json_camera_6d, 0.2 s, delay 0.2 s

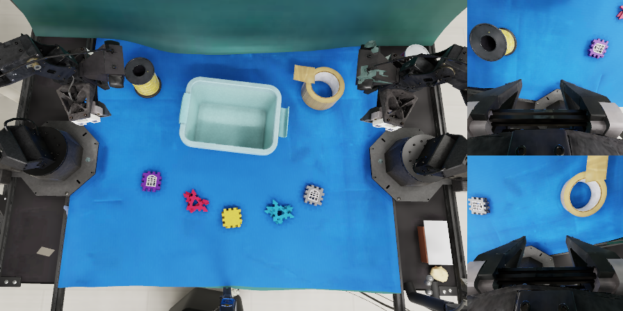R 303 -115 676, -23 16 96, 20 -96 21, 60. L -287 -125 669, 18 18 97, 14 97 -21, 60. Camera 819, 2 -21 -98
{"right": {"position": [0.303, -0.115, 0.676], "rotation": [-0.952, -0.239, -0.193, 0.198, -0.958, 0.208], "gripper": 0.060}, "left": {"position": [-0.287, -0.125, 0.669], "rotation": [0.973, -0.177, -0.148, 0.145, 0.968, -0.207], "gripper": 0.060}}

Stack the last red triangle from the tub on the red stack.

{"done": true}
